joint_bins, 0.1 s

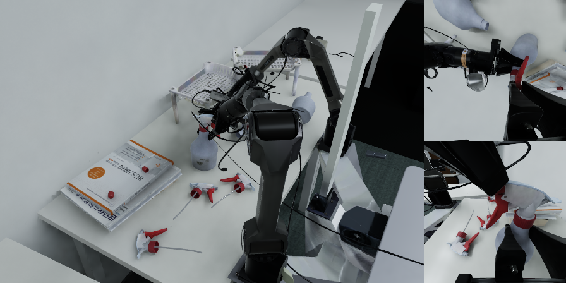R joints 14 121 -61 -86 -67 35, 344 -5 120, 6 96 -28, 100 -6 2, 35. L joints -54 89 -62 38 31 89, 295 3 200, 64 -33 -69, 2 91 -42, 15. Camera -174 795 834, 41 -67 -62, -85 -52 0

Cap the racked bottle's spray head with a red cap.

128 128 128 128 128 128 51 125 127 132 142 127 115 20
